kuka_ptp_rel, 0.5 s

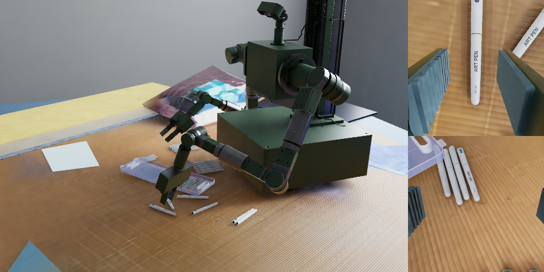R joints 80 -75 -79 -125 20 64 -1, 400 -386 99, 79 3 -61, 3 -100 -1, 86. L joints -123 -73 140 -97 -37 83 2, 556 195 63, 22 -30 -93, -81 -58 0, 35. Camera 943 1680 876, -32 -88 -34, -94 34 0

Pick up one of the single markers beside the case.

L: PTP_REL {A1 1.37, A2 0.07, A3 0.24, A4 0.91, A5 0.98, A6 -1.92, A7 0.70}
L: GRIP(34.7)
